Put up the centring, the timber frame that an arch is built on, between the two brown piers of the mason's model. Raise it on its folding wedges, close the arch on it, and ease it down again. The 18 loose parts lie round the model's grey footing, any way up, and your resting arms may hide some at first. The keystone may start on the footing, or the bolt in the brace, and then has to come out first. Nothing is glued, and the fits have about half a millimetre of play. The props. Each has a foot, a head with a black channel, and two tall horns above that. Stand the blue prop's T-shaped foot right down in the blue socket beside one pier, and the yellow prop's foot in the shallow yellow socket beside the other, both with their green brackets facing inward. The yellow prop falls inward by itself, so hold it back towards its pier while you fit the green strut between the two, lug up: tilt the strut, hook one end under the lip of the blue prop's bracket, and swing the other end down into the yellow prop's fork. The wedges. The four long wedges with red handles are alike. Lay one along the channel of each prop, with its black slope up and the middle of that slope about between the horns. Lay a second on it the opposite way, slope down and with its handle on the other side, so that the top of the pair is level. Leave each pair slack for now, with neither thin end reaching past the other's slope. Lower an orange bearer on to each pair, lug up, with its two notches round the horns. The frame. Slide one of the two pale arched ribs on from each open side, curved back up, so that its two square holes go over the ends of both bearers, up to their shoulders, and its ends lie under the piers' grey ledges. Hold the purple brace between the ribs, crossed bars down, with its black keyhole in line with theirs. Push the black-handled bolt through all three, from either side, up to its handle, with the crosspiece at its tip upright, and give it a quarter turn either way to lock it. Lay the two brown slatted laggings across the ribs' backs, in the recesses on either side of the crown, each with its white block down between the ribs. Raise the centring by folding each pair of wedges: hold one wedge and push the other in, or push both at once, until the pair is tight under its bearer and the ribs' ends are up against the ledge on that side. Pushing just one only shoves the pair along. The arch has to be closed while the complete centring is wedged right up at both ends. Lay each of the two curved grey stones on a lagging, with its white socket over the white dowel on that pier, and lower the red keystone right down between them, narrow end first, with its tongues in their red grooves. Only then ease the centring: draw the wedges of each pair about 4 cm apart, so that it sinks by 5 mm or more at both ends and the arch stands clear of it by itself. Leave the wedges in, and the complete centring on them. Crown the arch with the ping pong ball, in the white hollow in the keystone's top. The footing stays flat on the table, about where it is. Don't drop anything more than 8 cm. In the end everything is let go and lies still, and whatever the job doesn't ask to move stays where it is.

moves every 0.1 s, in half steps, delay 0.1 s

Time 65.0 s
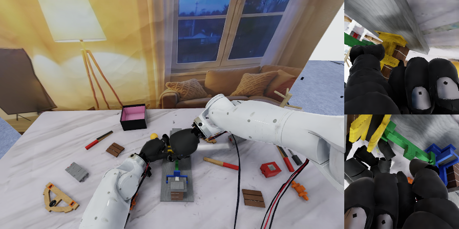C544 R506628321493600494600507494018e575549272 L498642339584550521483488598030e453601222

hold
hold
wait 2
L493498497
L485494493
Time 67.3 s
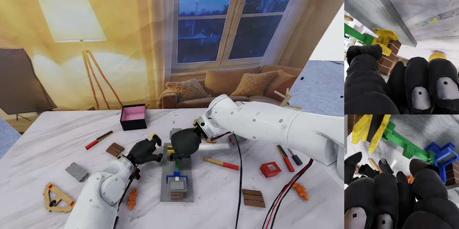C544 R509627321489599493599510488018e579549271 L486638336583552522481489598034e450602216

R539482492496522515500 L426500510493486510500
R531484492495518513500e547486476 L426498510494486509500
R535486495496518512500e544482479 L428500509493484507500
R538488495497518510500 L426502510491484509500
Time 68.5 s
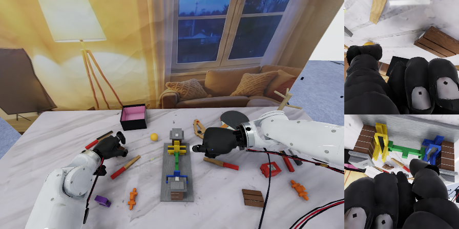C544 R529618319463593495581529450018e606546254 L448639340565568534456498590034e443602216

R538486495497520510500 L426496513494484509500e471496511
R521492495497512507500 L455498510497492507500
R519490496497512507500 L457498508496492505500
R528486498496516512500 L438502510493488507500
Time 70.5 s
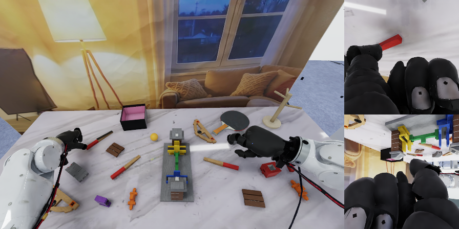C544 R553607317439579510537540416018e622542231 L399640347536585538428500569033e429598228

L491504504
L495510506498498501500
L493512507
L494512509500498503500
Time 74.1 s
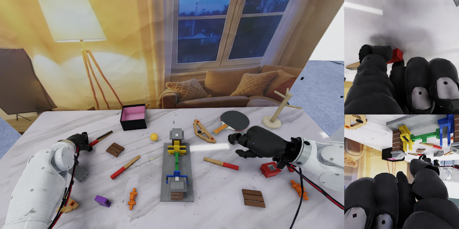C544 R554606317439578511536540416018e622542230 L400652352534586537426501567012e430595235

L534432471503510500492
L554432452503516500492
L570438443501520502492
L577440446501522502492
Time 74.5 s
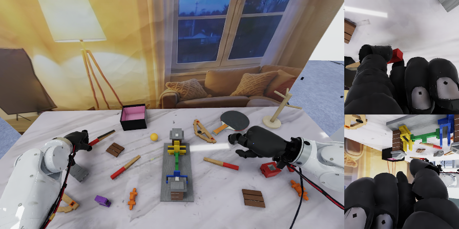C544 R554606317439578511536540416018e622542230 L408640345537586534431501573012e432599226

L572448459503520500492
L563460468503518500492
L561464472500518500492
L537476483500510500492
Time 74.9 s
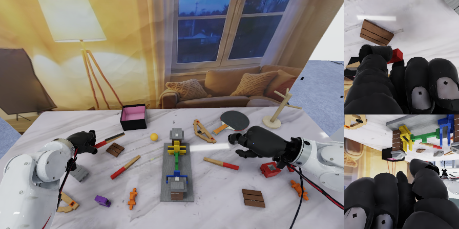C544 R554606317439578511536540416018e622542230 L422631336542586528442501582012e434601217

L539478489503510500492
L556476485500516500492
L569470483500520500492
L542478490503512500492e494500492
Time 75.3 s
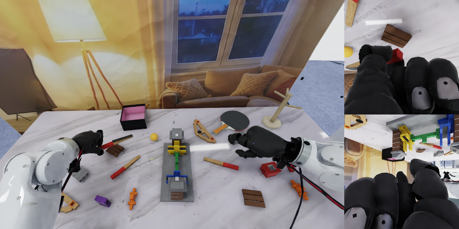C544 R554606317439578511536540416018e622542230 L432626333544587523451502587012e435602215

L544482493502512499492e493500493
L556482489500516500492
L569474490501520502492
L545482495501512502492
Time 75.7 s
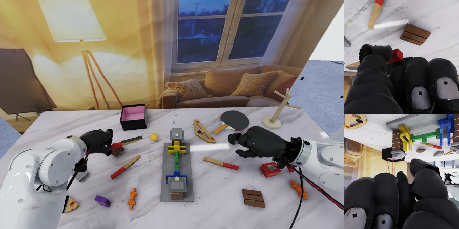C544 R554606317439578511536540416018e622542230 L442623331547586518460502592012e435602214

L546484499502512499492
L560482499502518499492
L573478500502522499492
L547484501502512499492
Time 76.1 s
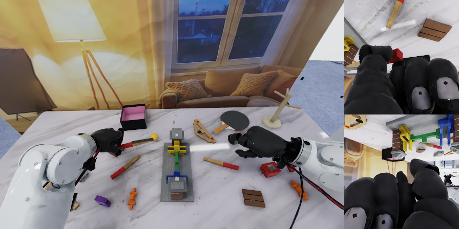C544 R554606317439578511536540416018e622542230 L454620330549586513471502596012e436602215

L547490508502512499492
L563494512501518502492
L575492513500520500492
L546494509502512499492
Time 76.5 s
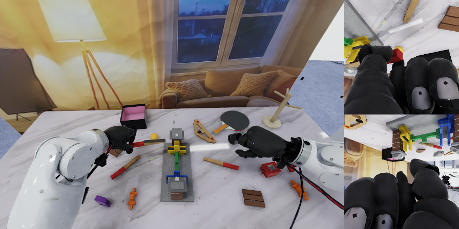C544 R554606317439578511536540416018e622542230 L465619331550586507482502598012e437601219

L543500516502512499492
L553506523500516500492
L562504525500516500492
L539500517502510499492
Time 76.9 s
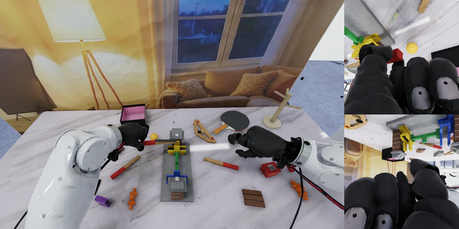C544 R554606317439578511536540416018e622542230 L475620334550586502492503600012e439600225

L529502516502508499492e496494522
L527506518500508500492e497492524
L524508517501508502492
L520504515
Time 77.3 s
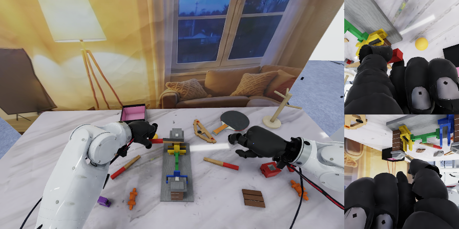C544 R554606317439578511536540416018e622542230 L482622337551586499498503600012e440599229

L515502511500504500492
L510504507
L506508505
L505512504
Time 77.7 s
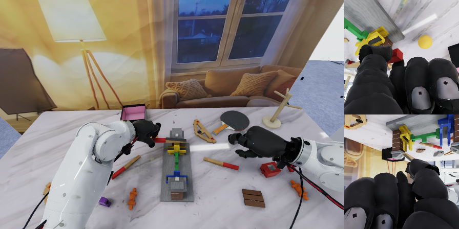C544 R554606317439578511536540416018e622542230 L484623339551586497500503600012e440598232

L505512504
L505512504
L504506502
L503500500
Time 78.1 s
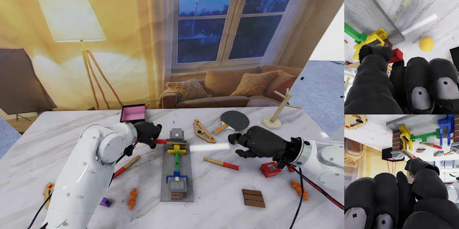C544 R554606317439578511536540416018e622542230 L485626340551586497500503600012e441598232

L501496502
L501496502
L501496502
L501496502
L501496502
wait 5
L501500502503502500492
L501502502
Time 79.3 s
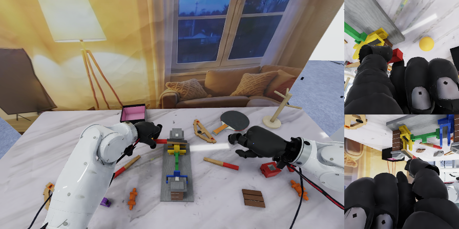C544 R554606317439578511536540416018e622542230 L485626340551586498501502600012e441598232

L499508498
L496512498
L496516498
L496516498
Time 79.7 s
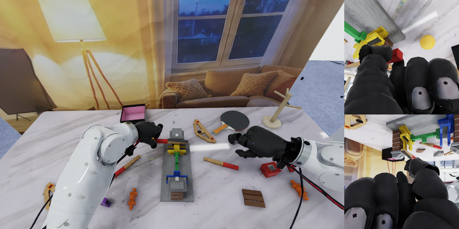C544 R554606317439578511536540416018e622542230 L486626340551586499502501600012e441598232

L496518498
L496520498
L496516498
L496516498
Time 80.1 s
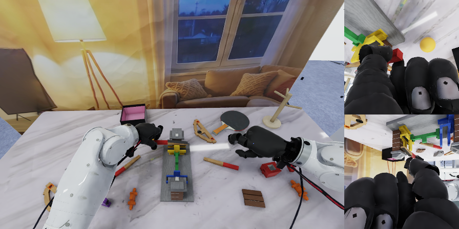C544 R554606317439578511536540416018e622542230 L486629340551586498502501600012e441598231

L496518498
L496518498
L496518498
L496518498
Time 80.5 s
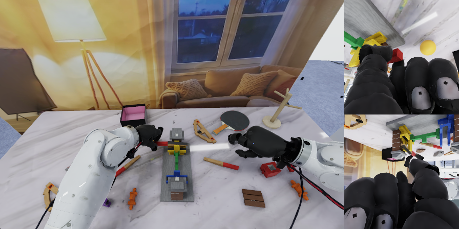C544 R554606317439578511536540416018e622542230 L486631340551586499502501600012e441598231

L496516498
L495518496
L496520498
L496518498
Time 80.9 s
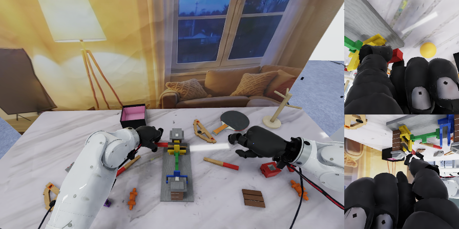C544 R554606317439578511536540416018e622542230 L486633340551586499502501600012e440598231

L498516497
L496518498
L496518498
L495518496
